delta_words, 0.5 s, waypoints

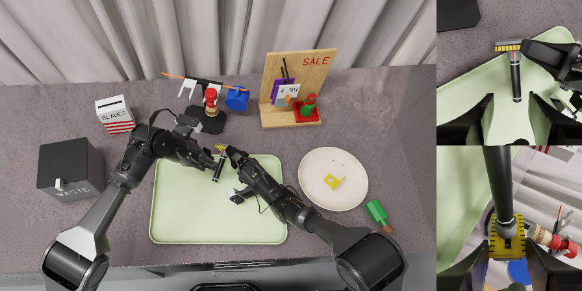R 27 785 382, -56 25 79, -44 -90 -3, 37. L -56 728 334, 40 89 22, 83 -24 -51, 37. Camera 848, -2 89 46, 100 2 0

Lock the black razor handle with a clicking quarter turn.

R left 9 up 40 away 22 tipaway 11 ccw 1 tipleft 3 close 10 L left 2 away 7 tipaway 1 ccw 1 tipleft 2 open 1
